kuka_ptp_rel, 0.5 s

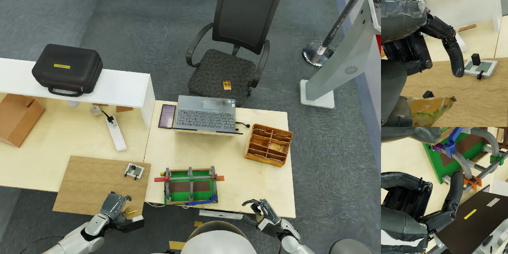R joints 2 -49 29 -117 -4 -9 -15, 257 -182 237, 4 95 -30, 92 9 39, 36, tips 26 106 127, 18 148 136, 2 107 74, -19 110 78, -39 109 74. L joints 0 66 -40 -118 -34 15 23, 276 316 135, 19 -17 -97, -98 2 -20, 27, tips 55 -112 115, 58 -146 129, 28 -105 68, 7 -114 72, -12 -119 68. Camera 74 43 1320, 46 1 -89, 5 -100 1

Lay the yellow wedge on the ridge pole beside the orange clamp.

R: GRIP(40.4)
L: PTP_REL {A1 6.89, A2 -4.39, A3 2.65, A4 7.79, A5 -1.66, A6 6.55, A7 -1.15}
L: GRIP(32.4)
L: SET_thumb({thumb_x 0.0, thumb_y 0.9, thumb_z 0.6})
